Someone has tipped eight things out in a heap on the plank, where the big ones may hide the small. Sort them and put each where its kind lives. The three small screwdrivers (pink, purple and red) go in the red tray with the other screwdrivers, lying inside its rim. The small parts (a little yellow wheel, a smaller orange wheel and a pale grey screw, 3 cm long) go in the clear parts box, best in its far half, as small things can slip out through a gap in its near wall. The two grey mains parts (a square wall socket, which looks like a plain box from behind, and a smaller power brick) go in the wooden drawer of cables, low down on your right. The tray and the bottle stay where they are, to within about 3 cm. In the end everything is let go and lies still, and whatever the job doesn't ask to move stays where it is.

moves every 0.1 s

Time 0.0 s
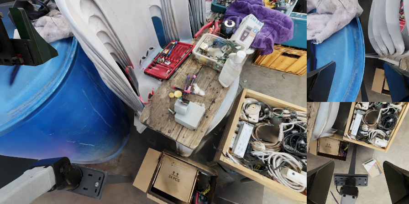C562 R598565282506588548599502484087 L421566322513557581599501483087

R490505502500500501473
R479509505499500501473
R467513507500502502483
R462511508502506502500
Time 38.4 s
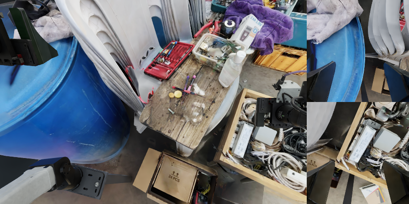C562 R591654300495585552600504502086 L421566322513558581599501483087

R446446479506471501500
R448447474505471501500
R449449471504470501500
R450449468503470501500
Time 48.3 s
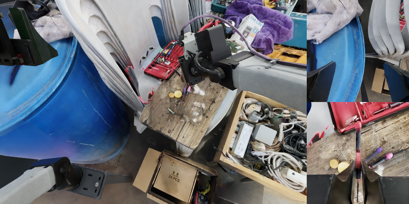C562 R515627334456570556586513550010 L421566322513558581599501483087

R491465533509527514490
R492471532508528514490
R493476532507528514490
R494481533506528513490
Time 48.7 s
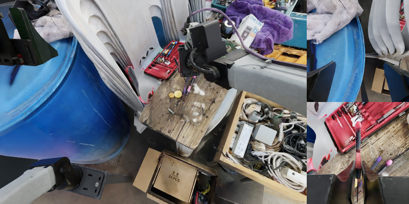C562 R512621341465563569594522527010 L421566322513558581599501483087

R496486532505528513490
R497487532505528513490
R497488531506529513490
R497487532506529513490
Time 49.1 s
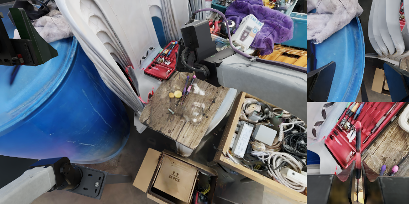C562 R511622348478560577595531503010 L421566322513558581599501483087

R497489531506529513490
R498490531506529512490
R500494529505529512490
R501498527504529511490
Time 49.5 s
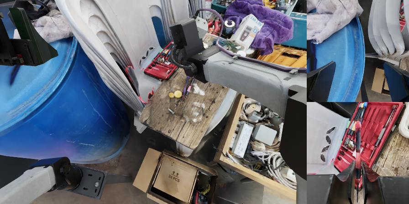C562 R508621357492554584588543481010 L421566322513558581599501483087

R503504525502529511490
R504508524501529510490
R504514526500528510490
R505518527500527509490
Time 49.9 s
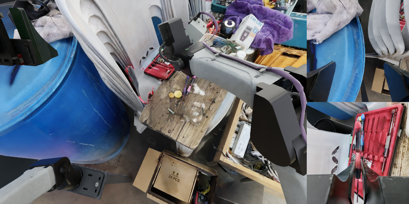C562 R506623367507551586575554462010 L421566322513558581599501483087

R506515518500520506490
R508519512499514502490
R507517509499509500490
R504514513500507499490
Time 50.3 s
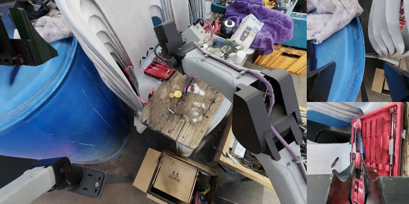C562 R505629372514552584567558453010 L421566322513558581599501483087

R505514512500506499490
R507511507499505498490
R508510504499504497490
R508508503499503497490
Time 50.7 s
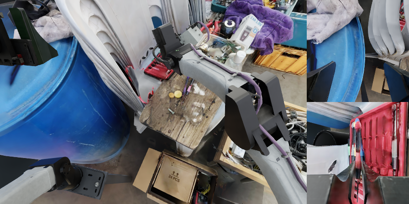C562 R505632374515552584565558452010 L421566322513558581599501483087

R507507503499503497490
R507509503499503497490
R507510503499503497490
R508511503499503497490
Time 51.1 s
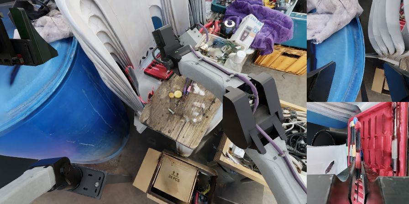C562 R504635374516553584566558451010 L421566322513558581599501483087

R507507502499503497490
R506503502500503498490
R506500502500503498490
R507499502500503498490
R507499502500503498490
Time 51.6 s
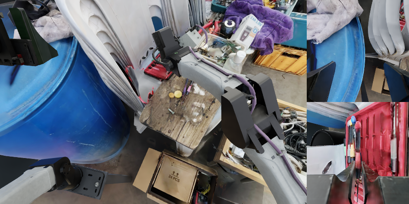C562 R504636374516553583565558451010 L421566322513558581599501483087

R507500502500503497490
R506501501500502498490
R505503500
R504503499
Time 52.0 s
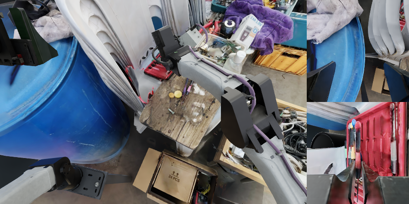C562 R505635375518552584565558451010 L421566322513558581599501483087

R503503499
R502503499
R502503499
R502503499
R501503500
R501503500
R501502500
R501502500
R501502499
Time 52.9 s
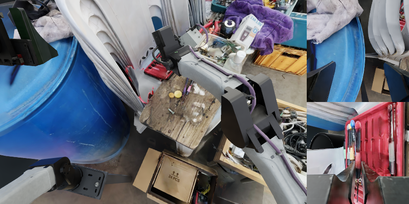C562 R506636375519552583565557450010 L421566322513558581599501483087

R500502499
hold
R499497501
R499497501
R499497501501500500514
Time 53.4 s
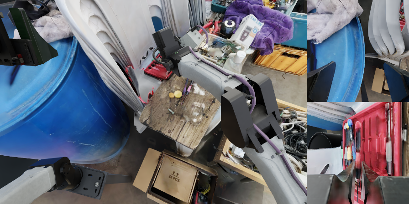C562 R506637374519553583565556449010 L421566322513558581599501483087

R498497501501500500512
R499497501501500500510
R499497501
R499497501
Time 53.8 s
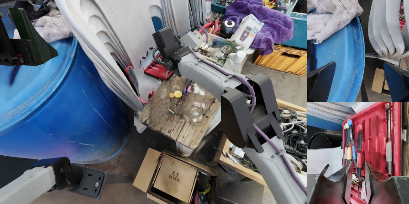C562 R506637374519553583565556449021 L421566322513558581599501483087

R499497501
R499497501
R499497501
R499485500
R500474498502499500500
R506459487499497496500
R512445476496494492500
R517437467494492489500
R520438463493491487500
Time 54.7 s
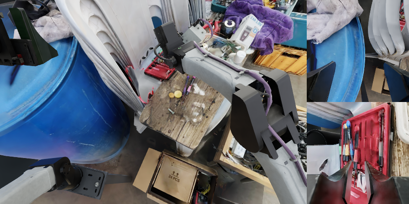C562 R510628369520555581572549450021 L421566322513558581599501483087

R519449463492491487500
R520468459490490486500
R522482454488490484500
R521488454488490485500
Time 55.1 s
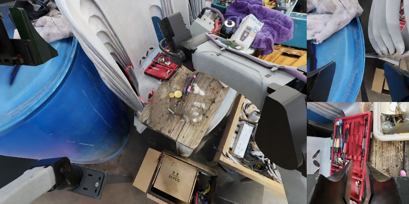C562 R517622358522559578581533452021 L421566322513558581599501483087

R519489456490490486500
R518490457492490488500
R517491459493491489500
R513493467495493492500
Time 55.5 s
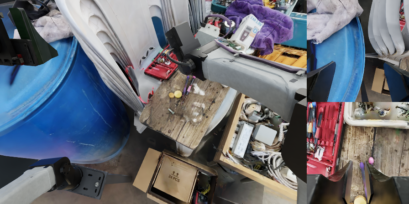C562 R525625345525565571588516455021 L421566322513558581599501483087

R507492476498494495500
R503493481499495497500
R501491484501496498500
R499486490502497499500
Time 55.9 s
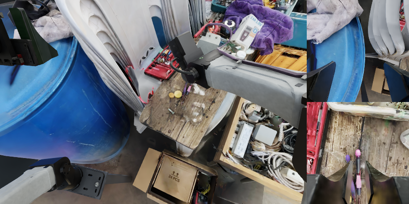C562 R528629339526568569590509457021 L421566322513558581599501483087

R497484493503497500500
R497484496503498501500
R498487495502498500500
R498488495
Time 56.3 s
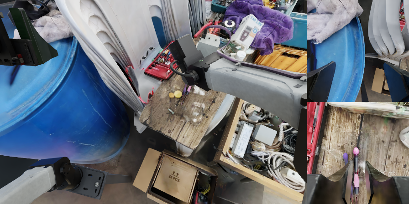C562 R528631338526568568590507458021 L421566322513558581599501483087

R498490495501498500500
R498492495
R497491495
R497491495
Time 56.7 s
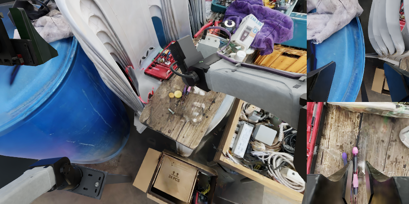C562 R528632337527568568591506458021 L421566322513558581599501483087

R497489496
R497488496
R497488496
R497488497
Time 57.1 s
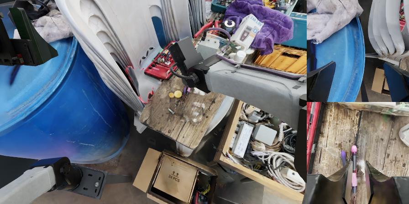C562 R528632336526569568591506459021 L421566322513558581599501483087

R497487499
R498490501
R500496500
hold
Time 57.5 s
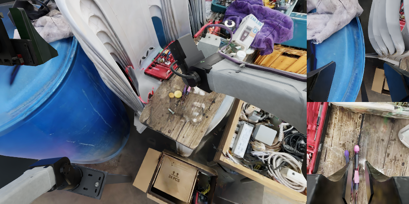C562 R527628337525567570591508460021 L421566322513558581599501483087

R501502500
R500502500
R501502500
R500502500
R500502500
R500502500
R501502500
R500502500
hold
R498509499498500499505
R497516499497499498505
R497516499497499498500
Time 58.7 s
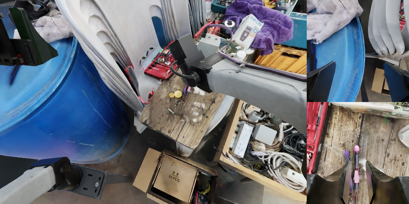C562 R527628336525567570591508460025 L421566322513558581599501483087

R497521499496499498500
R497525499495499498500
R497528499495499497500
R497527500495499497500
